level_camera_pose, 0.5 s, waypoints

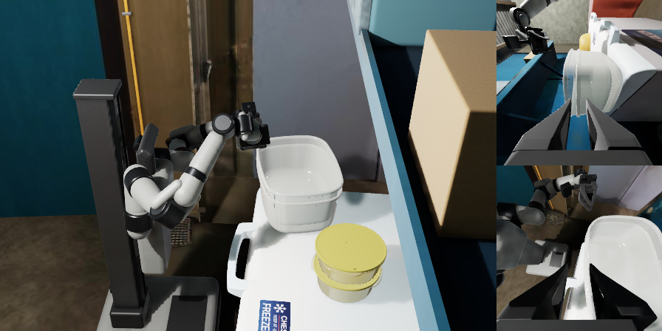R 10 995 1574, -3 76 65, 99 -6 12, 35. L 34 1120 1822, 27 -1 -96, 1 100 0, 24. Base. Camera 1264, 0 56 83, 100 0 0
R502749643497576565599494512035 L508780706527499404501600500024 B500500500

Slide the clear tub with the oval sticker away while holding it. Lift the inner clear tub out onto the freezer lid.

R502749643496576565599494512036 L508780706527499404501600499025 B525503502
